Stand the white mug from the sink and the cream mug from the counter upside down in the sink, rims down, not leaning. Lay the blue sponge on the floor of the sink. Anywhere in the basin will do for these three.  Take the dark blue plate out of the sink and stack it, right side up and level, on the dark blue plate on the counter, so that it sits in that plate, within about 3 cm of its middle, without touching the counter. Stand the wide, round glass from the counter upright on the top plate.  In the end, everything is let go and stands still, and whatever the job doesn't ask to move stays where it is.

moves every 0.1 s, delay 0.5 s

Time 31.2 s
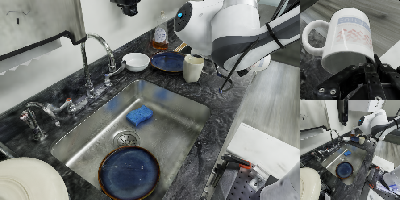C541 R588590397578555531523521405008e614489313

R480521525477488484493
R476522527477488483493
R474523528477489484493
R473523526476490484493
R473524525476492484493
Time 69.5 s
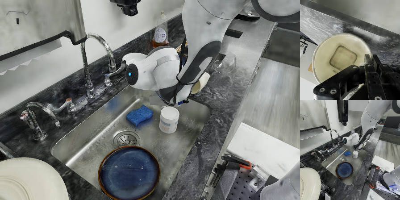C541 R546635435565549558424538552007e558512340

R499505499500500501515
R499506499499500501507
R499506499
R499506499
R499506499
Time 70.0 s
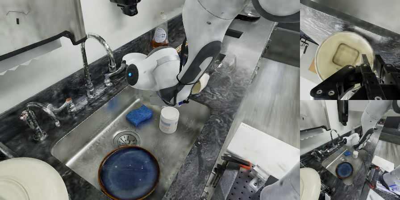C541 R546634434565549558424539553021e558512340

R499506500
R499505500
R499505500
R500504501
R494499493
R488493485
R483485478499500501500
R480477473497500501500
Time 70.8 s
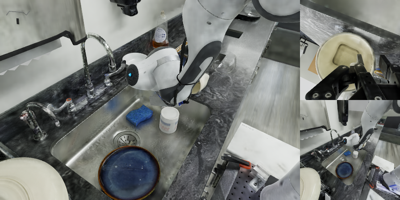C541 R546635434565549558424539552032e558511340

R484462473491499501500
R489451474485497501500
R494440474479495502500
R498435473476493503500
R500433472475492504500
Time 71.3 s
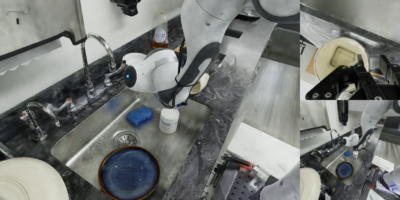C541 R542636431563551558423538550032e558511339

R500434471475491504500
R500438469475490505500
R498442468475489505500
R495452464475488505500
R492460460476488505500
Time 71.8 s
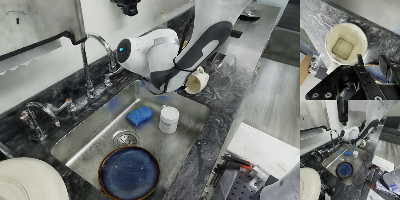C541 R534621425557564551418544537032e568502333

R488472455477487506500
R485482452478487506500
R490489461483491504500
R490494460484491504500
R488497458483490504500
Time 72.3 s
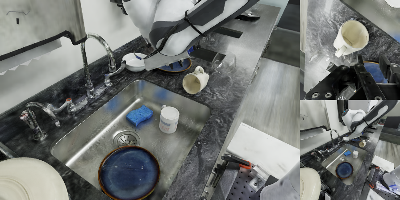C541 R530601416544582536411544511032e584493325

R489497461485491504500
R487501459484490506496
R486505456483488508500
R486516457481486510500
R487525462481485512500
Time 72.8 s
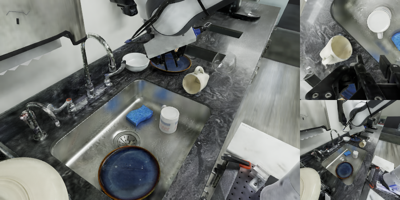C541 R522595403532592523407535488032e590491320

R491535471482485512500
R494541478483486512500
R497536486487489510500
R496539489488489510500
R495541490488489511500
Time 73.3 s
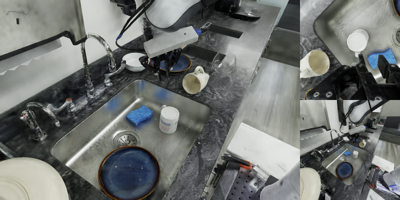C541 R515599389521598507408522469028e592490319

R495536491489491510500
R496540492489490511500
R495542492488489512500
R496537493490491511500
R496539494490490511500
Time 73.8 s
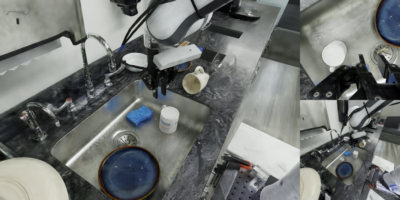C541 R512612382507599491413502451028e590491321

R494542493490490513500
R494536493491491512500
R493540493491490512500
R492542492491489513500
R491536493492491512500
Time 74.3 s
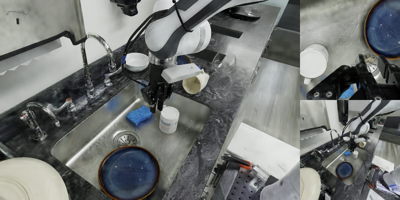C541 R511626378496598479420484442028e584493325

R490539494492491513500
R488537496492491514500
R487535497492492514500
R488526500494495510500
R489522500495496509500
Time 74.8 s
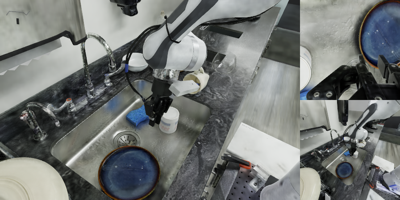C541 R510640375486593467432466435028e577497332

R488518499495496509500
R488515497495496509500
R489513498495497508500
R490511498495497507500
R490509498495498506500
